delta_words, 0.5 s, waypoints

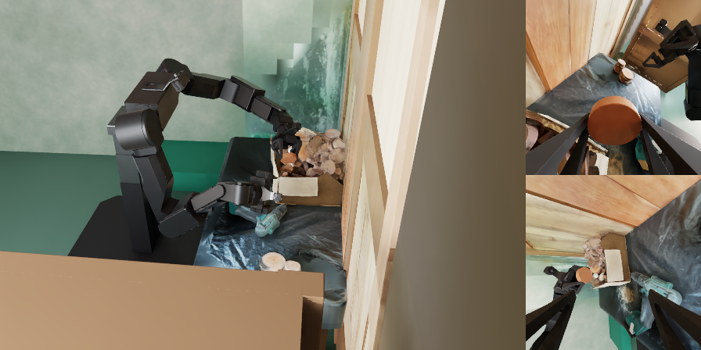R 35 1035 1409, 63 43 64, -11 87 -48, 94. L 98 1044 1642, 9 44 -89, -89 -36 -27, 61. Camera 1284, 0 56 83, 100 0 0

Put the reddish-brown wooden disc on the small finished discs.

R right 23 up 8 away 52 tipaway 24 ccw 5 tipleft 9 close 5 L left 17 up 10 near 126 tipnear 26 ccw 6 tipright 10 close 13
